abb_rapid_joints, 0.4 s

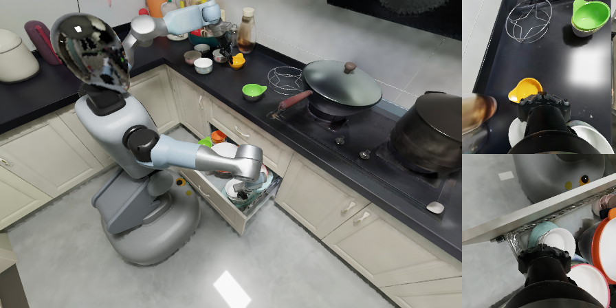R joints -147 -34 55 85 -28 27 -6, 317 -370 181, -7 26 -96, 42 88 21, 3. L joints 122 78 -83 -33 -54 21 73, 743 124 684, 29 -23 -93, -95 -16 -26, 2. Camera -108 -725 1334, 43 43 -79, 72 -70 1
T_ROB_R: MoveAbsJ [-147.2,-33.8,55.1,85.1,-28.0,27.0,-5.8], vmax, fine, tool0;
T_ROB_R: g_MoveTo 2.7;
T_ROB_L: MoveAbsJ [121.6,77.8,-82.5,-33.1,-54.1,20.9,73.0], vmax, fine, tool0;
T_ROB_L: g_MoveTo 2.0;

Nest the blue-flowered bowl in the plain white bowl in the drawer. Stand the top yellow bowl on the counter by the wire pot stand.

T_ROB_R: MoveAbsJ [-147.1,-33.9,54.9,85.1,-28.4,27.1,-5.7], vmax, fine, tool0;
T_ROB_R: g_MoveTo 19.5;
T_ROB_L: MoveAbsJ [121.4,77.8,-82.5,-33.1,-54.1,20.9,73.1], vmax, fine, tool0;
T_ROB_L: g_MoveTo 41.6;
